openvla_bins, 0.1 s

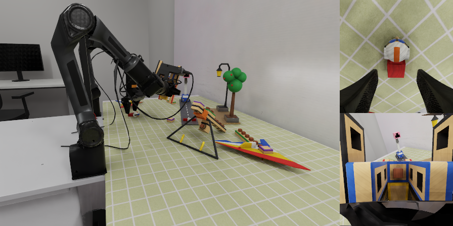R -15 -107 816, 18 -8 98, 94 30 -15, 31. L -215 -16 1052, -8 94 32, -44 25 -86, 58. Camera 319, 1 -96 -28

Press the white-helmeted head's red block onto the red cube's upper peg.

128 128 128 128 128 128 0 128 130 129 128 128 128 151
